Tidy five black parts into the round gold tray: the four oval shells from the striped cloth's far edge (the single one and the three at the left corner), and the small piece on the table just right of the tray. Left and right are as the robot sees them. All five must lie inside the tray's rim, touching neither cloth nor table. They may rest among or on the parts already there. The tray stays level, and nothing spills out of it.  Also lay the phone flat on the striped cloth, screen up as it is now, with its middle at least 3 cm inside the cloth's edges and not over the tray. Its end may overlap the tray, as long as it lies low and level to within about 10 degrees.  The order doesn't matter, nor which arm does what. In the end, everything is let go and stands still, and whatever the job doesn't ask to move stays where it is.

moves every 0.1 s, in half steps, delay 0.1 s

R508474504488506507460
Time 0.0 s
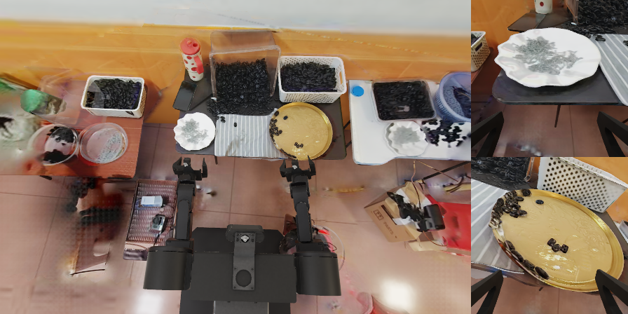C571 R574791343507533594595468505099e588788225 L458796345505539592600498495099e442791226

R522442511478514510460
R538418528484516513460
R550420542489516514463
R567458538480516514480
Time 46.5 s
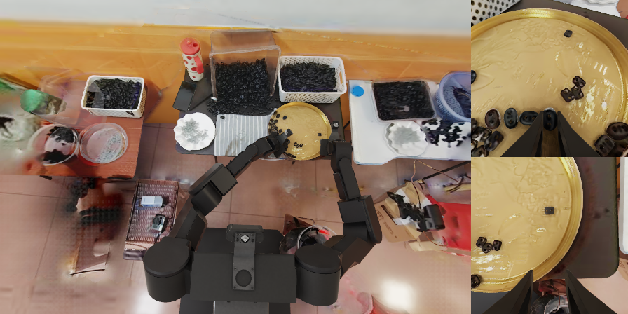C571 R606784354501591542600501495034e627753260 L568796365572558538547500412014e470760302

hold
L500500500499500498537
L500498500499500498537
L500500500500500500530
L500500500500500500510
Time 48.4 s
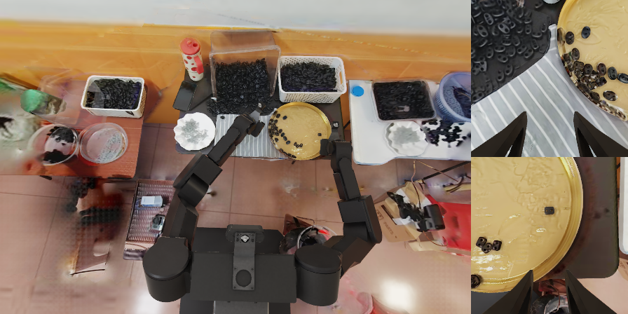C571 R606784354501591542600501495034e627753260 L529784382536584540579495439049e456753308

L382502555483470517500
L385504552483470517500
L390502551481472515500
L396518546488480510500
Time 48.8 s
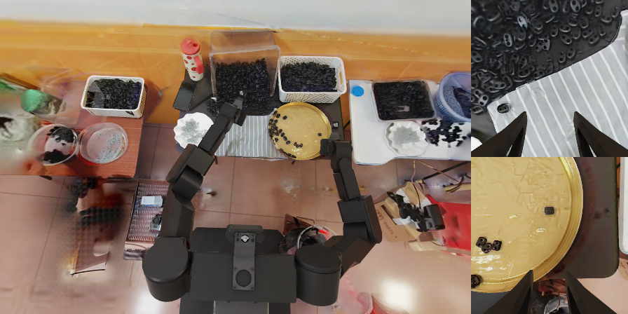C571 R606784354501591542600501495034e627753260 L505784393517592534591499458049e450745312

L402536544492488506500
L435560522494492502500
L468572502493494501500
L498546494
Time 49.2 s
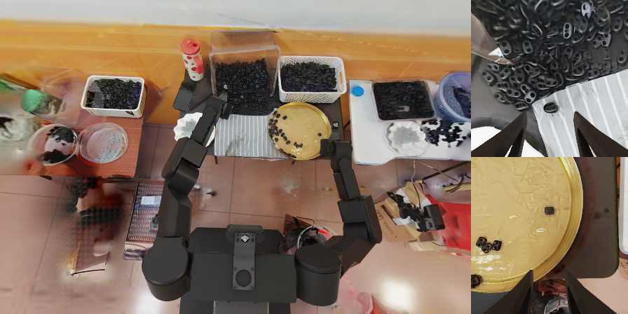C571 R606784354501591542600501495034e627753260 L491791400512593534593501463049e448741315

L505524491
L514512491
L515508493
L513508494
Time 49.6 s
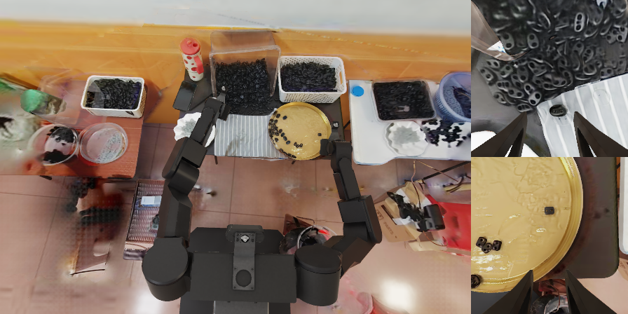C571 R606784354501591542600501495034e627753260 L490793400512594532593501464049e448741315

L512508493
L508508494
L503508495
L503502497
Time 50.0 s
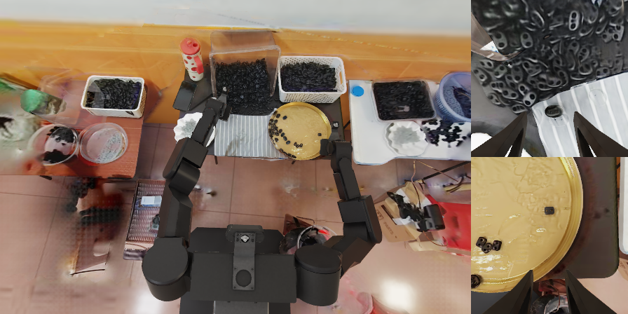C571 R606784354501591542600501495034e627753260 L491794399512594532593500463049e449741315

hold
hold
hold
L504516499500500500491
L504530499500500500491
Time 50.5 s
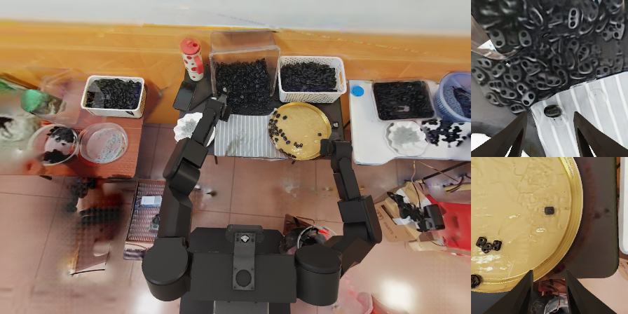C571 R606784354501591542600501495034e627753260 L492794399513594533593500463046e449741314

L502538496498500501494
L495538494
L489524496
L490512498
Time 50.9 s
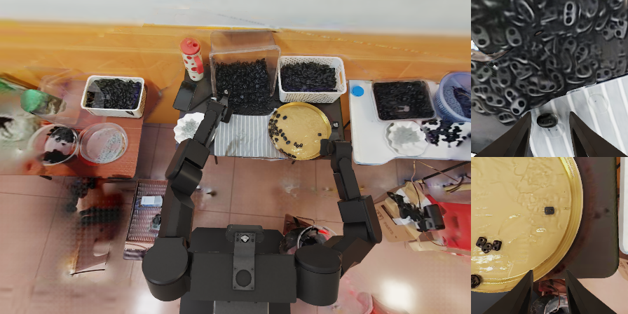C571 R606784354501591542600501495034e627753260 L493799399514594532593499463040e451742314

L494504499
L494504499
L494504499
L494504499
L496502501
L496502501
L496502501
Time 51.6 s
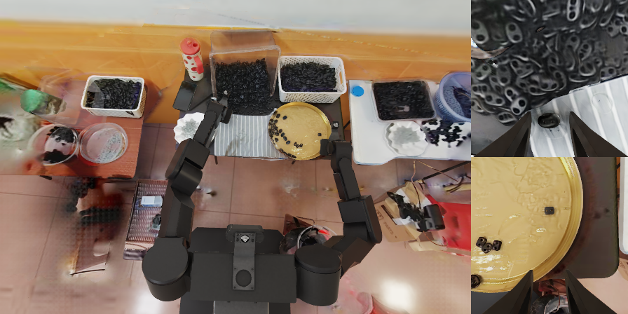C571 R606784354501591542600501495034e627753260 L492800399513594532593499463040e451742314

hold
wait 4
L500502500
L500506500
L500504500
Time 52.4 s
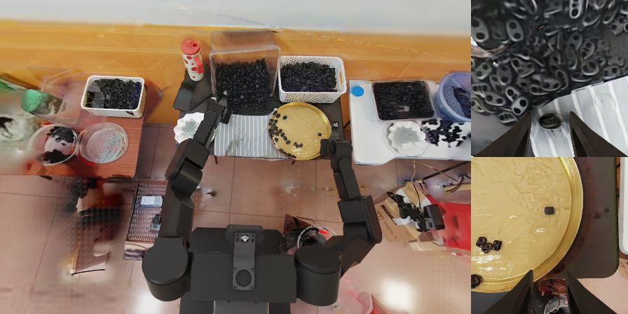C571 R606784354501591542600501495034e627753260 L492800399513594532593500463040e451742314

hold
hold
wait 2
L500502500500500500460
L500502500500500500460
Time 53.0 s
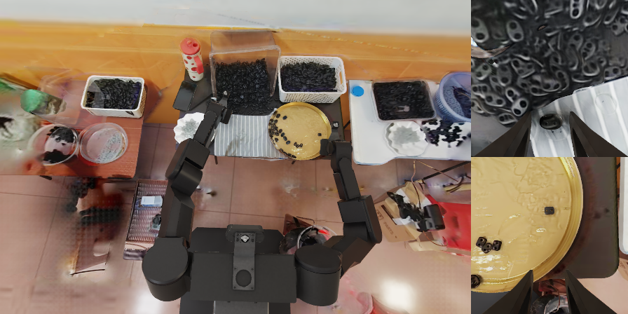C571 R606784354501591542600501495034e627753260 L492800399513594532593500463026e451742314

L499502498500498500475
L499502498500498500479
L502502499500500500479
L500502497500500500479
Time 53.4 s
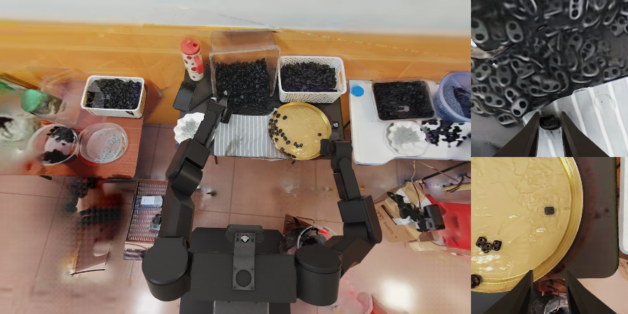C571 R606784354501591542600501495034e627753260 L492800399513594532593500463022e451742314

L514466491506510495490
L528432487511518488490
L564422477519526482490
L590424471525526480490
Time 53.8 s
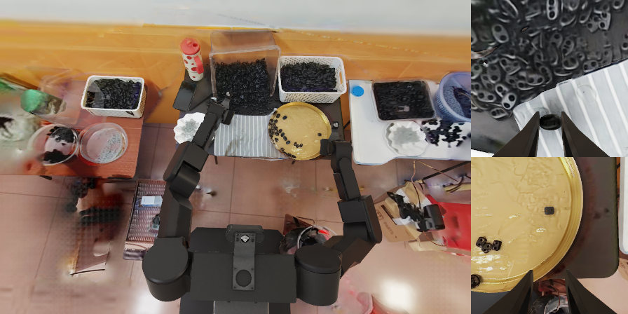C571 R606784354501591542600501495034e627753260 L497794396519592535589499455022e448746312

L616448455524528478490
L622470447521528478490
L622480447519528479490
L624482446518528480490
